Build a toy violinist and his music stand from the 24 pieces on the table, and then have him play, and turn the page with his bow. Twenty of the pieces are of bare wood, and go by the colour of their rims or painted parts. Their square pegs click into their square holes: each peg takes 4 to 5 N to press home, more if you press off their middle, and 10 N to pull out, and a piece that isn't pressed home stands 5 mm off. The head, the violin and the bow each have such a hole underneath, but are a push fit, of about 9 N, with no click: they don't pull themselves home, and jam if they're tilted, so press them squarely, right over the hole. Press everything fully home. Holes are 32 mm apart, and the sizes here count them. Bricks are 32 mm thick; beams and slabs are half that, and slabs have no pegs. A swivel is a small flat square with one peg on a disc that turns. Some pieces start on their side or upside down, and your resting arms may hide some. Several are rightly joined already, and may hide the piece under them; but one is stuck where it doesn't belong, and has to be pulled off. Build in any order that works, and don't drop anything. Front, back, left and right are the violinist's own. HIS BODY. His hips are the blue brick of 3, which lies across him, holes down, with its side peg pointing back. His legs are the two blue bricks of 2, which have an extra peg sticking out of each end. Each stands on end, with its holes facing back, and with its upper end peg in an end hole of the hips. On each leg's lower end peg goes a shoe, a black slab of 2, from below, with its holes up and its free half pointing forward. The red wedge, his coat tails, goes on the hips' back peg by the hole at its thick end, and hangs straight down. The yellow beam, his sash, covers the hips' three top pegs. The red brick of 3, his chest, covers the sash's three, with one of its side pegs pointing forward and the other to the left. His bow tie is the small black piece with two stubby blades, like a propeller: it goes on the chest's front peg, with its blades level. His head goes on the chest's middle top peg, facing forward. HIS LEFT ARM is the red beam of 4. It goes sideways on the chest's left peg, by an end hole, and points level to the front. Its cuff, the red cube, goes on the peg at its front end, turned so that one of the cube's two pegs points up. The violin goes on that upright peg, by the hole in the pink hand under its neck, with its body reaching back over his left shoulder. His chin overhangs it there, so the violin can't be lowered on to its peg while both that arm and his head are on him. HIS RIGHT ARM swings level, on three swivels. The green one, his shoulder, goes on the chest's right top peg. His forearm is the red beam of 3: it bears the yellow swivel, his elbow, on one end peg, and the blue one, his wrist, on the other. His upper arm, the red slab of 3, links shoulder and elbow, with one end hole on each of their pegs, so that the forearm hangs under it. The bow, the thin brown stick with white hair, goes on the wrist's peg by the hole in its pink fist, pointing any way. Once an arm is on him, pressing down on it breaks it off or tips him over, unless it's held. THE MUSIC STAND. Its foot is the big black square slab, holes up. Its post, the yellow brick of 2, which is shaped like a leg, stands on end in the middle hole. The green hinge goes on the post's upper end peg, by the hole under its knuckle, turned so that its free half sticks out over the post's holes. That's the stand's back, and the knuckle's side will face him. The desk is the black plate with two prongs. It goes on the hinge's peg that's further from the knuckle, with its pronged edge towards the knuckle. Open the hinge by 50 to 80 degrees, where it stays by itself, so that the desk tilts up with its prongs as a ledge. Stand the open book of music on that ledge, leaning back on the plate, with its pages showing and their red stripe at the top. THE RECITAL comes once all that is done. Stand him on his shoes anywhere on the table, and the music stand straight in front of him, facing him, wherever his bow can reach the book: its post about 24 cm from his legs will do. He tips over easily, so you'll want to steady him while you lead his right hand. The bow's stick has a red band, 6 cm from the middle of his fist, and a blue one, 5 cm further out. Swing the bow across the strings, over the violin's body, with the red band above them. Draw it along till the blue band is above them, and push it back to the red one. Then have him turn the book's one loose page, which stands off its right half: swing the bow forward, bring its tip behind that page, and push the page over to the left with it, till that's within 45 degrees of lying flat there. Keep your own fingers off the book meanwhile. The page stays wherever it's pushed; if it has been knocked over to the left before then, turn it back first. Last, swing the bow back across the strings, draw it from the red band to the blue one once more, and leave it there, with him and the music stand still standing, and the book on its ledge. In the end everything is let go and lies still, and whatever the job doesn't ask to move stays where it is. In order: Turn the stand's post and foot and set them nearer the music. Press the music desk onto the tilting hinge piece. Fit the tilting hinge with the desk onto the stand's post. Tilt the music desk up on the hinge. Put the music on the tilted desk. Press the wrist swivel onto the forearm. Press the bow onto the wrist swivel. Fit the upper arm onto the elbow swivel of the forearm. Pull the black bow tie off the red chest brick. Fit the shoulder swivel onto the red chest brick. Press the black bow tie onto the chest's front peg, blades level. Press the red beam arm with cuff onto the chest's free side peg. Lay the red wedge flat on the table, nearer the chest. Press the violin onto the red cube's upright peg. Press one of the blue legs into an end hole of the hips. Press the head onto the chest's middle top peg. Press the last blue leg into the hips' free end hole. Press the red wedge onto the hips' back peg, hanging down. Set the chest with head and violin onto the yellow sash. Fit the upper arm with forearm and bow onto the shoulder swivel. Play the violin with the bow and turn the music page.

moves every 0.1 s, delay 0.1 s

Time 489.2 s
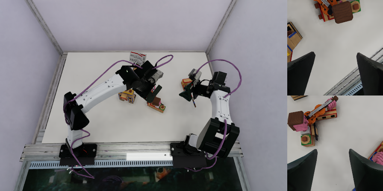C561 R557688365427545551560508580053 L510687354542587526570487430069

R495491497502497505500 L525520514496479490500
R496490498502497505500 L517516510497484493500
R496491499502498504500 L513516508498488495500
R498494499501498503500 L510515506499491497500
R498498499 L508516504499493498500
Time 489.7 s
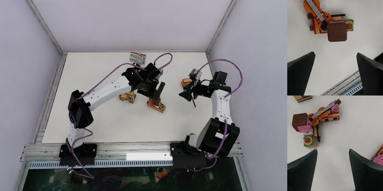C561 R556686365424542549557508582053 L517692357544585530581477445069

L508516504500494499500
L506517503500495499500
L506516502500495499500
L506515501500496499500
L506513501500496499500
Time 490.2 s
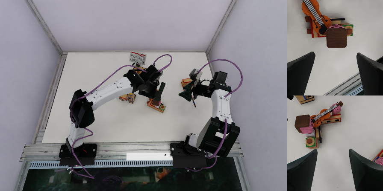C561 R556686364423541548556509582053 L519696358544584530583475450069

L505511501501497500500
L503510500
L502508500
L502507500
L501507500
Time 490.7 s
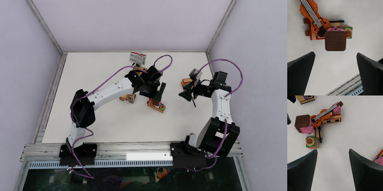C561 R556686364423541548556509582053 L520698359545584531583474451069

L501507500
L501507499
L500505499
L500502500
hold
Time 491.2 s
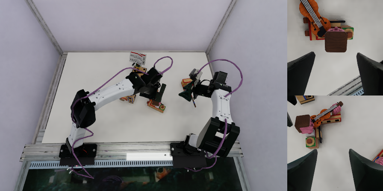C561 R556686364423541548556509582053 L521700358543584532584475452069

hold
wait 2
L502506501
L505513502
L507519502
L507521501
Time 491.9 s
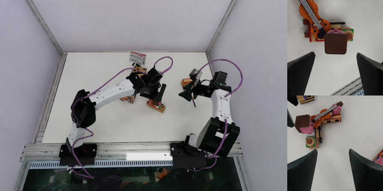C561 R556686364423541548556509582053 L521701359544584533584475452069

L506519500
L505510500
L506506500
L505505501
L505508500
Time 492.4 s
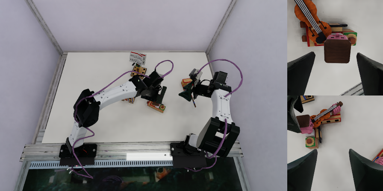C561 R556686364423541549556508582053 L523707359543584532584475452069

L504511499
L504512499
L503508499
L502504500
L502501500
